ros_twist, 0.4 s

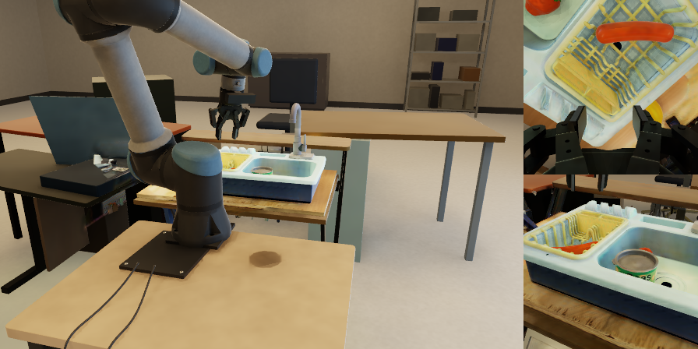R 369 53 138, 8 17 -98, -68 73 7, 46. Camera -908 -399 456, 92 24 -32, 25 -97 0

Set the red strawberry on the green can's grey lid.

twist: {linear: {x: -0.058, y: -0.201, z: -0.085}, angular: {x: 0.24, y: 0.04, z: -0.63}}
gripper: {position: 0.046}
